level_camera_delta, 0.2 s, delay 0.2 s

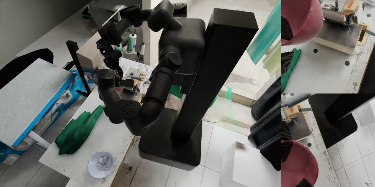R -135 814 747, 34 91 -25, -69 6 -72, 2. L -176 852 645, -7 94 34, -4 34 -94, 22. Camera 1197, 0 80 60, 100 0 0

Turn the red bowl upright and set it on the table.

R500500500500500500498 L501500501500500500478
